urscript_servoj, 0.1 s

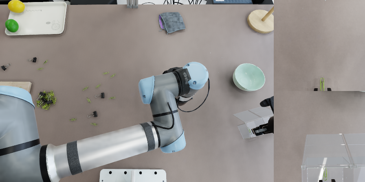R joints 31 -112 113 -51 111 53, 269 -510 52, 0 0 -100, 25 -97 0, 18. L joints -20 -164 -50 -100 -104 -90, 387 -175 31, 0 0 -100, 23 -97 0, 18. Camera 181 -11 785, 34 -1 -94, -1 -100 1
servoj([0.5411, -1.9537, 1.9714, -0.8854, 1.9447, 0.9308]) # right
rq_move(202) # right
servoj([-0.3567, -2.8614, -0.8787, -1.7413, -1.8146, -1.5675]) # left
rq_move(202) # left

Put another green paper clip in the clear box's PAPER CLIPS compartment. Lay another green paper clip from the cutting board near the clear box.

servoj([0.5916, -1.9807, 2.1192, -1.0226, 1.9778, 0.8459]) # right
rq_move(204) # right
servoj([-0.3843, -2.7476, -1.1539, -1.5744, -1.8332, -1.5030]) # left
